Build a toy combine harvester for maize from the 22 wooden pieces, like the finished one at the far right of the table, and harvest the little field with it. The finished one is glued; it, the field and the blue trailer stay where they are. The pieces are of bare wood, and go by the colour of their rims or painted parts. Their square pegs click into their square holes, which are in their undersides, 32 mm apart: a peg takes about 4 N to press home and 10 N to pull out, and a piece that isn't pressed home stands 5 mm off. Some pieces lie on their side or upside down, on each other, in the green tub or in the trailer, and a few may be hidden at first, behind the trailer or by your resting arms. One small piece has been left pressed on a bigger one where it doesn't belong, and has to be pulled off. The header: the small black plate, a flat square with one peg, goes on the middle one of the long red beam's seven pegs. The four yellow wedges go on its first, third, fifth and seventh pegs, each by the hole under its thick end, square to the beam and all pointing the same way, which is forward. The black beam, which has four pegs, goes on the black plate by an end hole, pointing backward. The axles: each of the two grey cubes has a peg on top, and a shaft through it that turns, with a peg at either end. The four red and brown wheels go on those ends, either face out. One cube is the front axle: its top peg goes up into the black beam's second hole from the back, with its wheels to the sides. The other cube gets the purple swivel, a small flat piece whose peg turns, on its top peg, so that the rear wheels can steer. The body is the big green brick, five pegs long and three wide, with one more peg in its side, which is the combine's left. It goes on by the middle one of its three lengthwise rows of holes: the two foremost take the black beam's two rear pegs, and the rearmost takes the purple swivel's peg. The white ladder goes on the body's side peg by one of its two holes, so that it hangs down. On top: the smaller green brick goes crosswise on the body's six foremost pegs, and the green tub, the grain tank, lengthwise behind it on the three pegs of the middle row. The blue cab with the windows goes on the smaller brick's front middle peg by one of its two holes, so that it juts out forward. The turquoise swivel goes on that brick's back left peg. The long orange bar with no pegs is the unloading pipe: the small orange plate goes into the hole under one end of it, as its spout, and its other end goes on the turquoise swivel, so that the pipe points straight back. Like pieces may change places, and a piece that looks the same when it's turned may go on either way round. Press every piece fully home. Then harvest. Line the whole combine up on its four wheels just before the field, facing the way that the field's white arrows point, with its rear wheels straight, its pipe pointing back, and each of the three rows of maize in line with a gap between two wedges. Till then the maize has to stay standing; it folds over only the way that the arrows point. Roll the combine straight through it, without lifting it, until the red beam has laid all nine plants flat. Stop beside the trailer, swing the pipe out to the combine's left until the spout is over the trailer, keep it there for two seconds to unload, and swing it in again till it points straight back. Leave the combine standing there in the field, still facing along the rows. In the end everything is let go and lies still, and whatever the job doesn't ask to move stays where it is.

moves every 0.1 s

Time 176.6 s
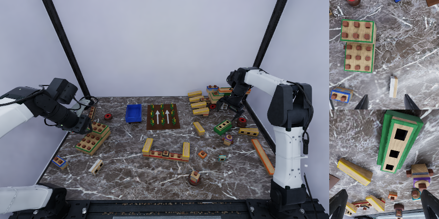C540 R576637398480598496571512431085 L416614356511591539596500473043

R586507527503501483500
R582507520501501483500
R577507515501501484500
R556514507499500487500
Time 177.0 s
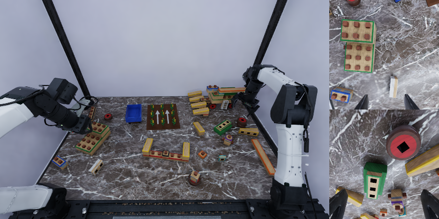C540 R602638407492600502568507427085 L416614356511591539596500473043

R537521502498499490500
R520519501498498492500
R511516501499498494500
R509515501498498494500
